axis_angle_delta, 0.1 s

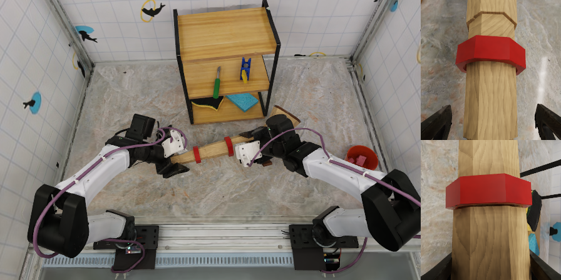R 276 -72 122, 48 62 -62, 68 17 71, 54. L 223 126 111, 15 -68 -72, -97 -26 4, 73. Camera -179 5 951, 49 3 -87, 0 -100 -4

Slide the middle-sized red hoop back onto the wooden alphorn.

right rotation: 0.20 -0.93 0.30 0.1; gripper: 4.1
left position: -0.1 0.2 1.0; rotation: -0.18 -0.72 -0.66 2.2; gripper: 4.2
